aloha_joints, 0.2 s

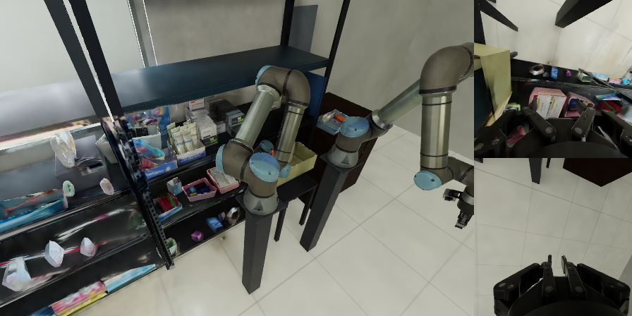R joints -97 -63 126 -161 -75 -17, -523 -416 -46, -15 -26 -95, 21 -95 22, 25. L joints 27 -33 147 -199 -64 -75, 346 145 -202, 35 28 -89, -23 95 21, 88. Camera -482 711 785, 65 -42 -64, -54 -84 1
[0.465, -0.582, 2.565, -3.466, -1.116, -1.304, 1.00, -1.700, -1.092, 2.195, -2.811, -1.304, -0.291, 0.28]

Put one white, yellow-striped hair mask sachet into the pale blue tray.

[0.376, -0.497, 2.544, -3.524, -1.081, -1.378, 1.00, -1.700, -1.092, 2.195, -2.811, -1.304, -0.291, 0.27]
